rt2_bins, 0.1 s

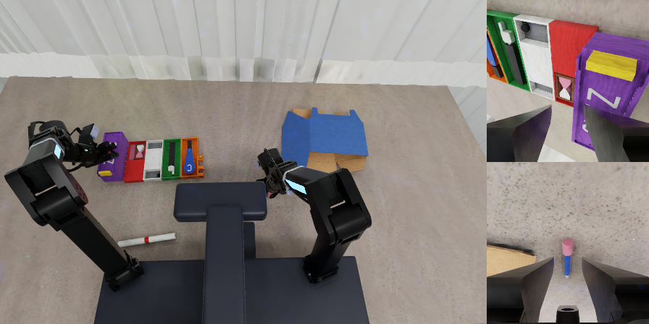R 296 -145 43, 25 3 -97, -14 99 -1, 34. L 394 391 121, 41 -35 -85, -7 91 -41, 34. Camera -97 -32 945, 49 -2 -87, -2 -100 1

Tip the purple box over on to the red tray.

0 128 128 128 128 128 128 151 127 132 127 126 129 128 156
